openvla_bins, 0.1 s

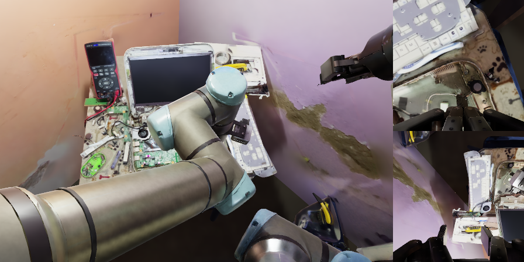R 271 -104 532, -13 8 99, -99 9 -13, 50. L 31 53 784, -8 45 89, -27 85 -45, 0. Camera 767, 8 -45 -89

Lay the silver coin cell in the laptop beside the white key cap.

128 128 128 128 128 128 145 129 130 127 128 128 128 0
